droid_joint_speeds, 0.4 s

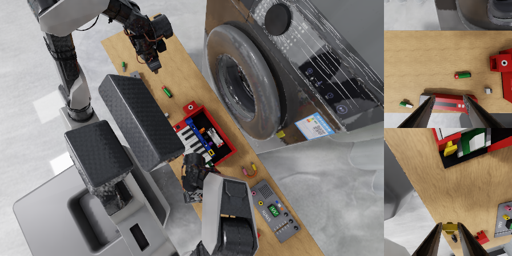R joints 51 114 -47 31 -33 -13, 169 -217 415, -1 -45 -89, 94 -30 15, 21. L joints -2 92 -58 32 0 2, 284 325 490, 1 0 -100, -6 -100 0, 40. Camera 186 -105 1167, 13 19 -97, 83 -56 0

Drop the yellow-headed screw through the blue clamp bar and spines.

[0.00, -0.20, 0.00, -0.28, 0.03, 0.34, 0.92, 0.00, 0.00, 0.00, 0.00, 0.00, 0.00, 0.54]
